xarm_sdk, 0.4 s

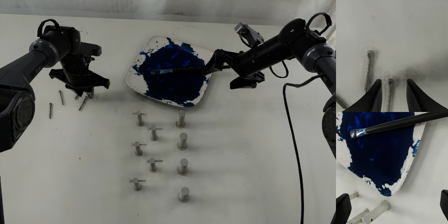R 456 -145 108, 11 59 -80, 1 -81 -59, 99. L 451 237 25, 0 0 -100, -19 -98 0, 25. Camera 4 0 716, 49 -1 -87, 2 -100 2
right.set_servo_cartesian([455.6, -145.2, 108.2, -143.7, -5.4, -3.4])
right.set_gripper_position(840)
left.set_servo_cartesian([450.5, 236.7, 25.2, -179.9, -0.1, -10.9])
left.set_gripper_position(209)

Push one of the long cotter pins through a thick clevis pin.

right.set_gripper_position(850)
left.set_servo_cartesian([449.3, 239.3, 9.8, -179.9, 0.0, -11.7])
left.set_gripper_position(198)
